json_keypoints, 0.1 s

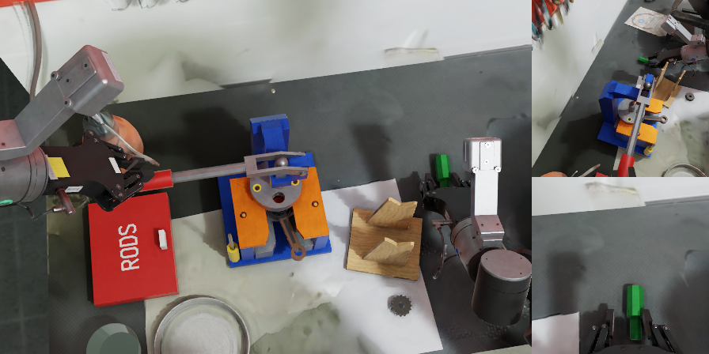R 463 -308 31, 76 -9 -64, -14 -99 -2, 34. L 446 126 283, 23 -60 -76, -94 -35 0, 12. Camera 170 21 918, 36 -6 -93, -15 -99 0
{"right": {"points": [371.2, -297.2, 107.6, 466.3, -281.2, 31.2, 458.9, -334.7, 30.0]}, "left": {"points": [418.6, 198.2, 374.9, 430.7, 120.2, 283.2, 460.6, 131.2, 283.3]}}

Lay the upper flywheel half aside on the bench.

{"right": {"points": [385.0, -285.7, 144.8, 473.7, -253.4, 65.9, 471.6, -307.6, 60.2]}, "left": {"points": [418.6, 198.3, 374.6, 430.5, 120.1, 283.0, 460.7, 131.2, 283.0]}}
